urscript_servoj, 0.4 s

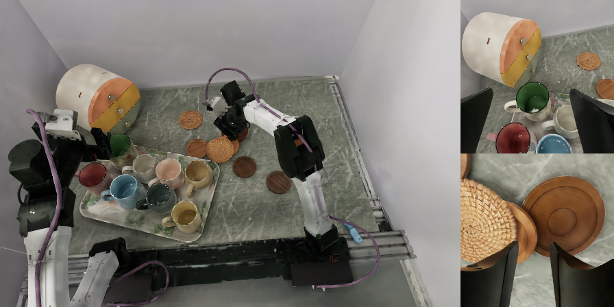R joints 27 128 102 -38 -8 -27, 449 -71 48, 32 32 -89, 80 -59 8, 37. L joints 8 41 53 -21 13 11, 282 314 342, 99 -8 -14, -10 -98 -14, 92. Camera -140 -40 909, 50 -2 -87, -7 -100 -2
servoj([0.4662, 2.2403, 1.7786, -0.6672, -0.1474, -0.4695]) # right
rq_move(153) # right
servoj([0.1471, 0.7159, 0.9238, -0.3588, 0.2281, 0.1889]) # left
rq_move(2) # left

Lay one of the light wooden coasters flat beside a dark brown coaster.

servoj([0.4676, 2.2873, 1.7221, -0.6070, -0.1475, -0.4594]) # right
rq_move(156) # right
